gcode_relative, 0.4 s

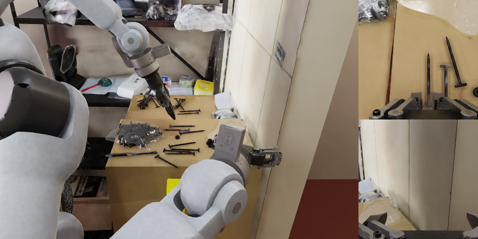R 425 -334 198, 93 28 -24, 28 -96 -1, 102. L 521 27 87, 31 -29 -90, -68 -73 0, 13. Camera -141 -630 595, 63 60 -49, 69 -72 1

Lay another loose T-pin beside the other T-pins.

T2 G91 G1 X-2.7 Y-1.0 Z-0.5 A0.0 B0.0 C0.0 S13.8
